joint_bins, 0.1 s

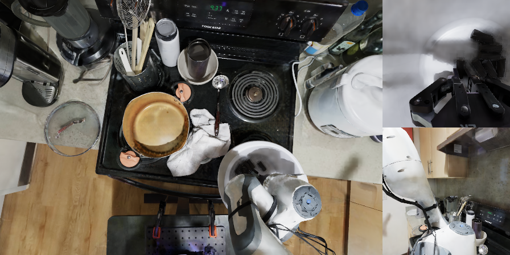R joints -23 14 -16 -148 11 162 -12, 332 -290 21, 0 -1 -100, 62 78 -1, 14. Camera 446 -33 861, 11 -1 -99, -3 -100 1

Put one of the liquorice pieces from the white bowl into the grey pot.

130 114 127 128 115 114 139 0
